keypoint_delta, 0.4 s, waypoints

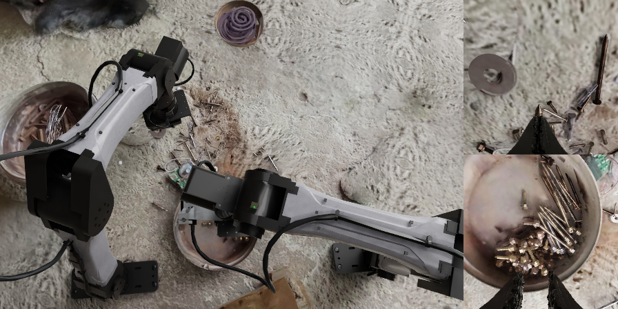R -11 655 40, -20 98 -1, -3 1 100, 20. L -149 740 262, -2 100 -4, 94 3 33, 3. Camera 794, 0 97 24, 100 0 0

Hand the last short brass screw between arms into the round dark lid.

R500500499501501497501500506 L498482498500500507508501510
